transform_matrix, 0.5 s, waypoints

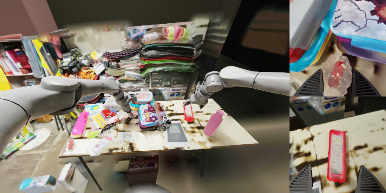R 659 -337 139, 44 -9 -89, -21 -98 0, 111. L 686 133 26, 25 -23 -94, -91 -39 -15, 71. Base. Camera 54 26 684, 80 0 -60, 0 -100 1
right matrix: 0.872 -0.207 0.444 0.659 -0.184 -0.978 -0.094 -0.337 0.454 0.000 -0.891 0.139; gripper: 0.111
left matrix: 0.333 -0.910 0.248 0.686 -0.892 -0.389 -0.229 0.133 0.305 -0.146 -0.941 0.026; gripper: 0.071
base: 0.000 0.000 0.000

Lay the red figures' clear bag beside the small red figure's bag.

right matrix: 0.871 -0.207 0.445 0.660 -0.184 -0.978 -0.095 -0.338 0.455 0.001 -0.890 0.139; gripper: 0.112
left matrix: 0.327 -0.911 0.252 0.687 -0.893 -0.385 -0.232 0.132 0.308 -0.149 -0.940 0.027; gripper: 0.065
